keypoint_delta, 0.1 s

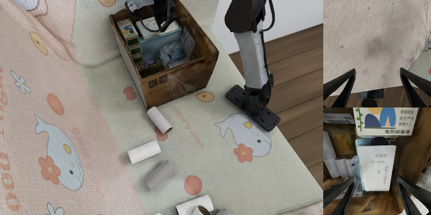R -13 488 583, -7 99 9, -42 -11 90, 89. L 505 367 -257, -36 88 -31, -65 0 76, 98. Camera 671, 0 89 45, 100 -1 0

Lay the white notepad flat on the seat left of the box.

R494513499501500497497498505
